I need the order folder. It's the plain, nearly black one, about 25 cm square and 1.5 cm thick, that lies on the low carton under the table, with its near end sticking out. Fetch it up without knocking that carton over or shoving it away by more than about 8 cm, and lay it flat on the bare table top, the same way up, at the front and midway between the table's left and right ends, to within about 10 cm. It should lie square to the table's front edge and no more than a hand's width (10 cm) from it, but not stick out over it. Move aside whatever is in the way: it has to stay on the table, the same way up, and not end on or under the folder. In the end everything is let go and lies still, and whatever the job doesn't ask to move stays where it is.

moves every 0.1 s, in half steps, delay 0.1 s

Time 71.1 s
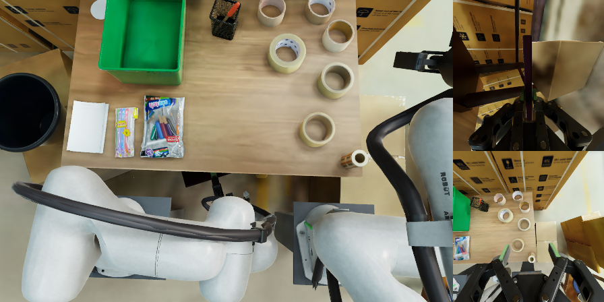C581 R589642316501588548600501496085e570599167 L483818276474536590510593465016e498674221

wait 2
L501494484502502500490
L500490466504506500490
L502482438506510500490
L505474418508514500490
L508468406510516499490
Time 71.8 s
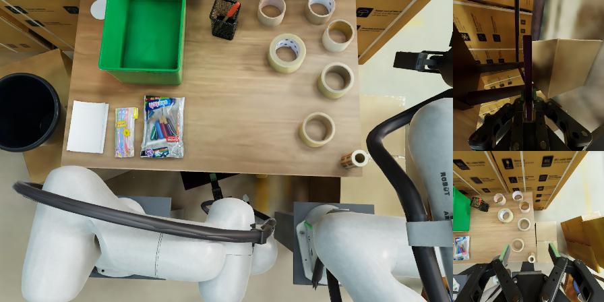C581 R589642316501588548600501496085e570599167 L482817271475535590508594466016e497674220

L510464400512518499490
L512462401512518497490
L512460405512518495490
L511460409510518495490e475484412
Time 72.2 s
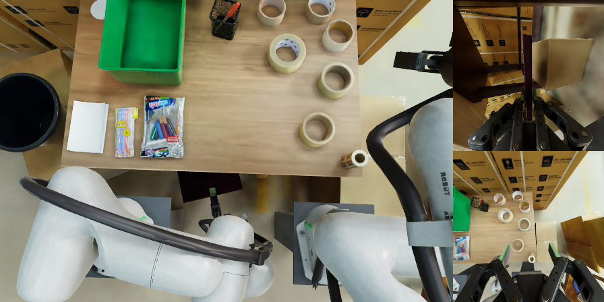C581 R589642316501588548600501496085e570599167 L482814257481531593503595469016e495674210

L509460408510518495490e473484414
L511458409510518495490
L514458407510518495490
L514458405510516495490
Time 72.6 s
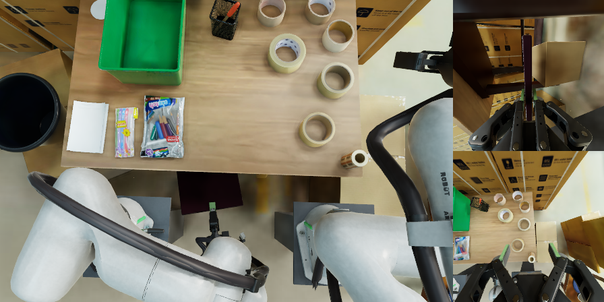C581 R589642316501588548600501496085e570599167 L483810243489527596501596473016e492674199

L514460407510516495490
L513456409510516497490e460486426
L515452411510516497490e456482423
L517448411512516499490
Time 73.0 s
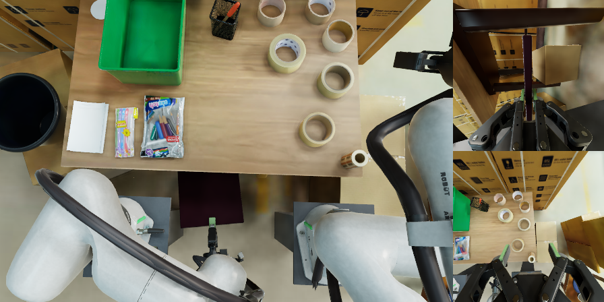C581 R589642316501588548600501496085e570599167 L483805227496522598500598478016e487673189

L526428403514518499490
L532410398514518499490
L538390404514514499490
L543374412516512497490
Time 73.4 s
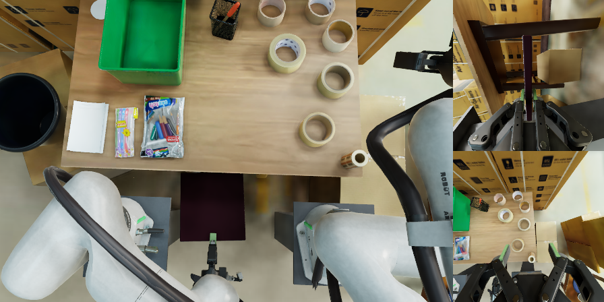C581 R589642316501588548600501496085e570599167 L486795213503515599498599485016e482669181

L550358431516508497490e479412457
L553346445516506497490e482402465
L553336457514504497490
L552330467514504497490
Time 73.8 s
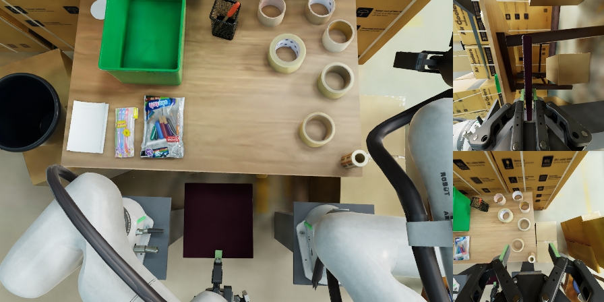C581 R589642316501588548600501496085e570599167 L491778204504507600499600493016e479661176

L543324479512504499490
L535320488510506499490
L522318497506506498490
L514314505504506498490
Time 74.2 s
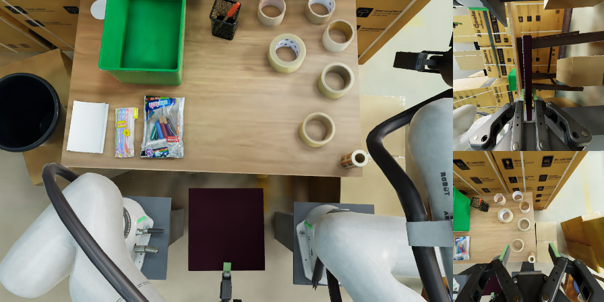C581 R589642316501588548600501496085e570599167 L498755199504501600499600499016e479647176

L506320532500506498490
L503326558498506498490
L499366588498506498490
L498402606
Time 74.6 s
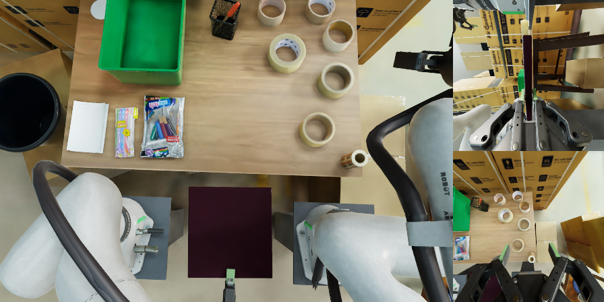C581 R589642316501588548600501496085e570599167 L500732201504499600499600502016e477628179

L497438612496506500490
L499470614494506500490
L505488613494508498490
L508494609494510496490e490446537
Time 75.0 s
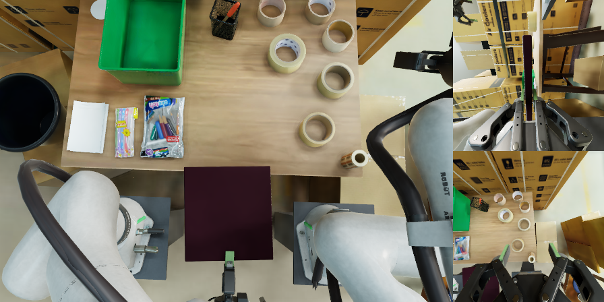C581 R589642316501588548600501496085e570599167 L499723217502498600497600502016e478616188

L510498607494510494490e490452533
L510496605494510494490
L508496603494510492490
L508496605494510492490
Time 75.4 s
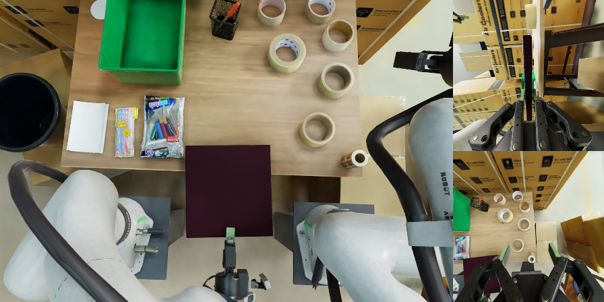C581 R589642316501588548600501496085e570599167 L500725232502497600496600503016e479613192

L508498605492510492490
L508498605492508492490
L506498603492508492490
L506498601492508492490
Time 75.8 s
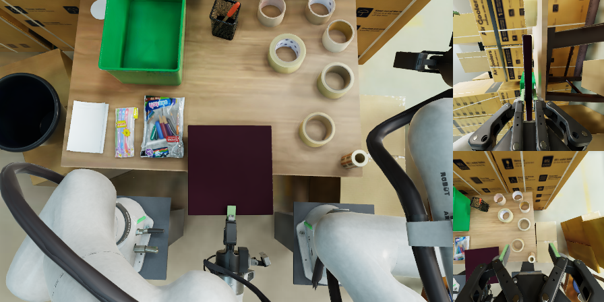C581 R589642316501588548600501496085e570599167 L500726246503497600496600503016e481611197

L507500593492508494490
L504498570492508494490
L503510548492508494490
L504520530494508492490
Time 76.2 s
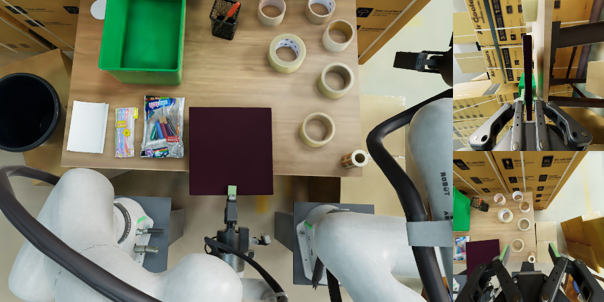C581 R589642316501588548600501496085e570599167 L500727259503497600496600503016e483610202

L507526520494508492490
L507530516494508494490
L507532516496508494490
L507530516496506494490
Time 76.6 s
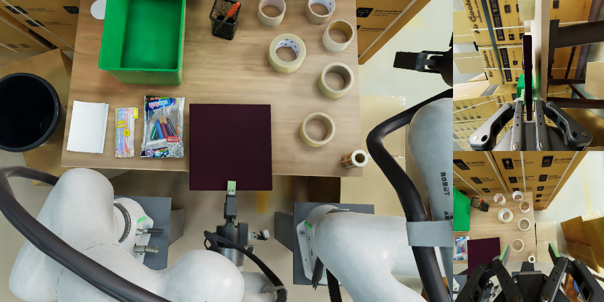C581 R589642316501588548600501496085e570599167 L500729261504499600497600501016e484611203

L509530515496506492490
L511530515496506492490
L513530515496506492490
L513526513496506494490
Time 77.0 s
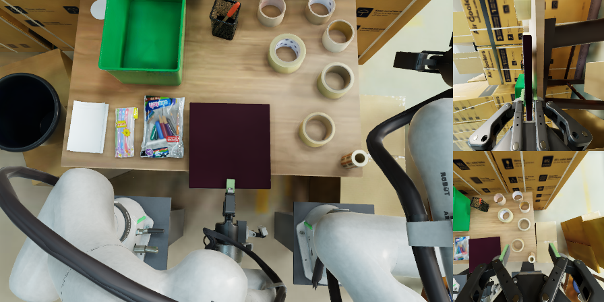C581 R589642316501588548600501496085e570599167 L500732263504499600497600502016e485614202

L513520511496504494490
L512516509496504494490
L512512507496504492490
L512510505496506492490
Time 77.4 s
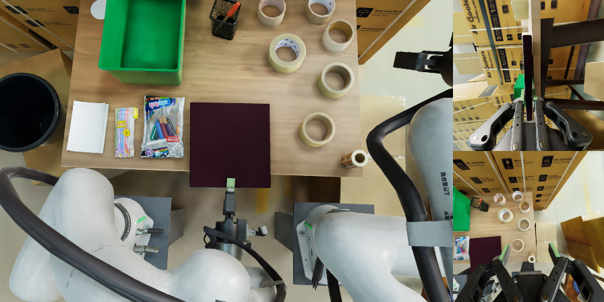C581 R589642316501588548600501496085e570599167 L500734263504498600496600502016e486616202

L512508505496506494490
L508508504496504496490
L504504504
hold
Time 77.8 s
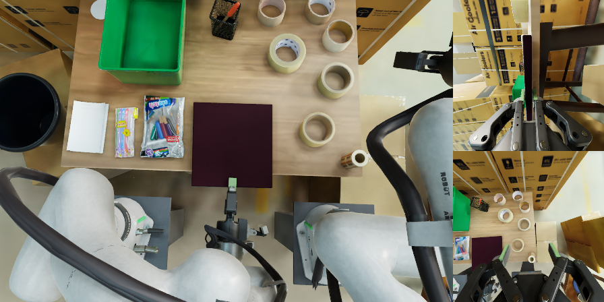C581 R589642316501588548600501496085e570599167 L501735264506500600499600501016e486616202

hold
hold
hold
hold
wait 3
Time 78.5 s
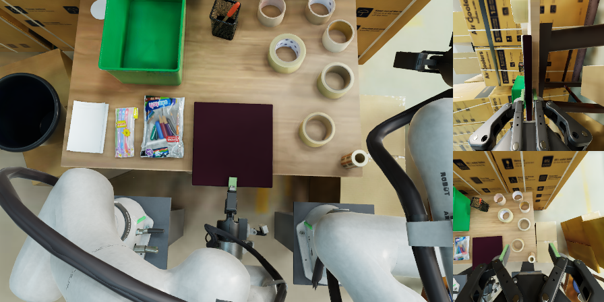C581 R589642316501588548600501496085e570599167 L501735264506500600499600500016e486616203

hold
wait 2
L500498498500500498537
L500498498500500498537
L500498498500500500536
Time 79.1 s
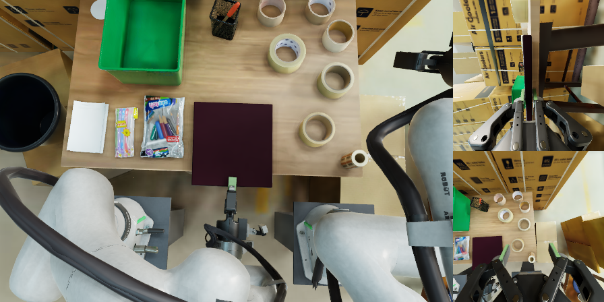C581 R589642316501588548600501496085e570599167 L501735264506500600499600500020e486616203

L500498498500500500528
L502498498500500500520
L502500498500500500512
hold
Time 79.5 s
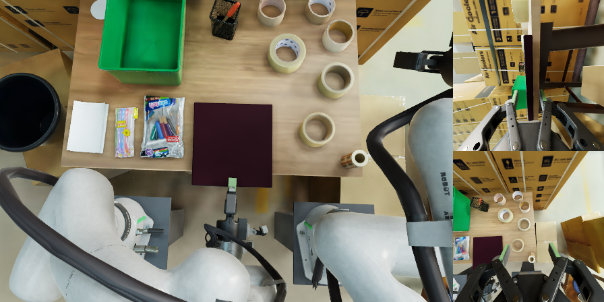C581 R589642316501588548600501496085e570599167 L501735264506500600500600500053e486616203

hold
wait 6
L498498474490498501500
L493498447482494501500
L490486433466492502500
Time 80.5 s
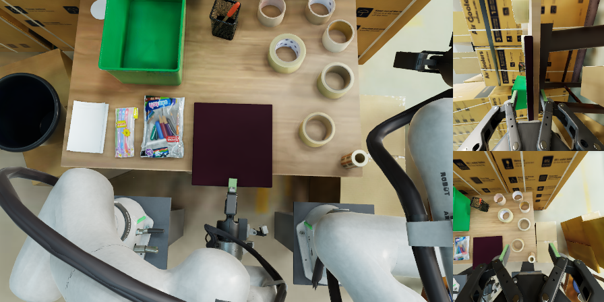C581 R589642316501588548600501496085e570599167 L501735263507501600500600499053e486614203

L484476431452490505500
L482462459444490505500
L481448487440492506500
L480454535454492505500
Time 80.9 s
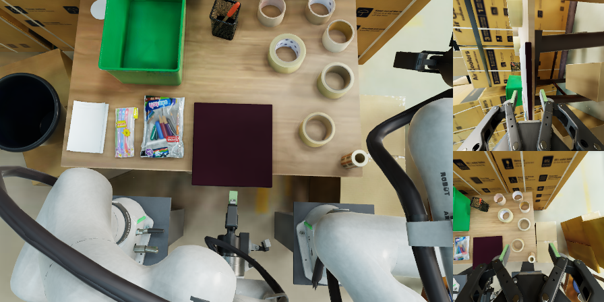C581 R589642316501588548600501496085e570599167 L502733253505520598500598480053e479603206

L482466571468494504500
L484484571480498505500
L488500571486500505500
L494510562490502505500
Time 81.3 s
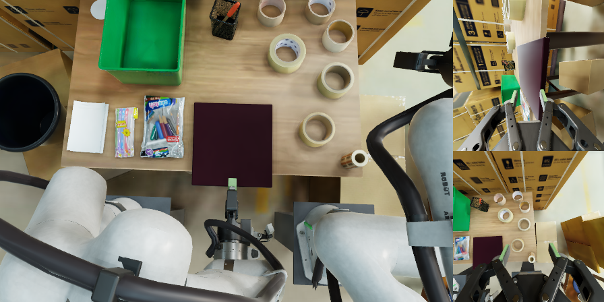C581 R589642316501588548600501496085e570599167 L500727263502534594501594465053e469590218

L501512554492502504500
L502510538494502504500
L502510532494500504500
L502508528494500504500
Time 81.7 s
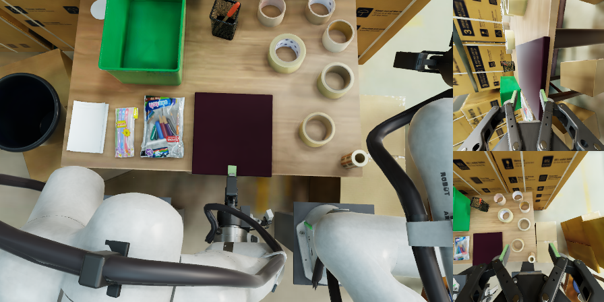C581 R589642316501588548600501496085e570599167 L501727270502535594500594465053e469589221

L502508528494500504500
L502508528494500504500
L500508526494500504500
L501508524494500504500
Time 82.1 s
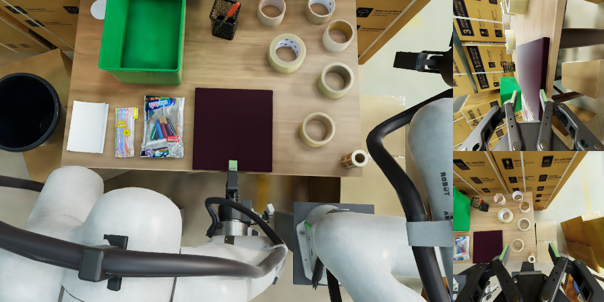C581 R589642316501588548600501496085e570599167 L501727274502535594500594465053e469589222

L501508522494500504500
L501508522494500504500
L501508516494500504500
L499510512494500504500
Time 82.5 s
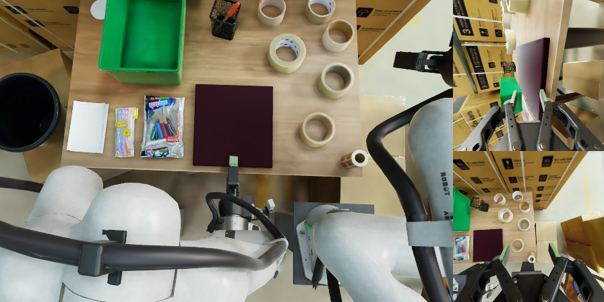C581 R589642316501588548600501496085e570599167 L502727277502535594501594465053e469589223

L500508506494500504500
L500508504494502504500
L500508504494502504500
L500508504494500504500
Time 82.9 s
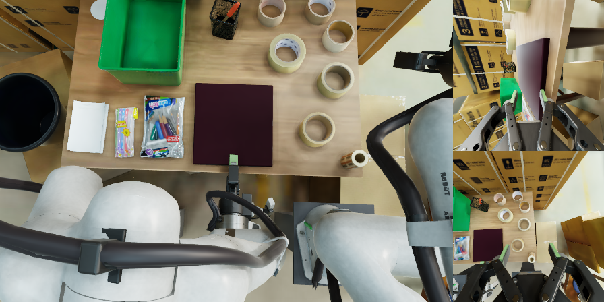C581 R589642316501588548600501496085e570599167 L502728277502535594500594465053e469589224

L498506504496500504500
hold
hold
hold
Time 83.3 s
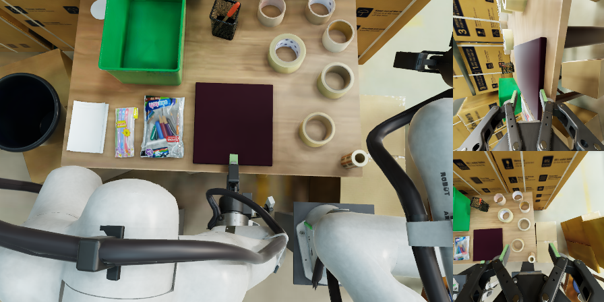C581 R589642316501588548600501496085e570599167 L501729278502537593499593463053e469588225

hold
hold
L501498482500500500532
L500496468500500500532
